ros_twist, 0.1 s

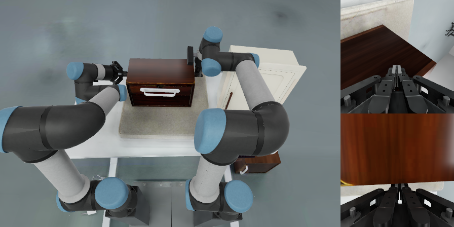R 604 -107 248, 16 12 -98, 99 1 17, 1. L 598 279 240, 54 -56 -63, 77 1 64, 1. Camera -146 23 1050, 53 1 -85, 2 -100 1

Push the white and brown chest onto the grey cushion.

right_twist: {linear: {x: -0.028, y: -0.041, z: -0.005}, angular: {x: 0.00, y: 0.00, z: 0.00}}
right_gripper: {position: 0.000}
left_twist: {linear: {x: -0.019, y: -0.041, z: 0.000}, angular: {x: 0.00, y: 0.00, z: 0.00}}
left_gripper: {position: 0.000}
